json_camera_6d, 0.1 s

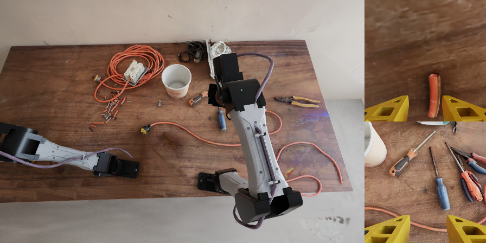R 136 -86 643, 8 -11 99, 99 14 -6, 33. L -671 152 799, -1 35 94, 98 20 -7, 30. Camera 826, 0 -35 -94
{"right": {"position": [0.136, -0.086, 0.643], "rotation": [0.130, -0.984, -0.118, 0.988, 0.138, -0.062], "gripper": 0.033}, "left": {"position": [-0.671, 0.152, 0.799], "rotation": [0.214, -0.914, 0.344, 0.977, 0.203, -0.068], "gripper": 0.030}}

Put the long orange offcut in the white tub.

{"right": {"position": [0.136, -0.086, 0.643], "rotation": [0.131, -0.984, -0.118, 0.988, 0.139, -0.061], "gripper": 0.034}, "left": {"position": [-0.663, 0.159, 0.811], "rotation": [0.198, -0.918, 0.343, 0.980, 0.179, -0.085], "gripper": 0.030}}
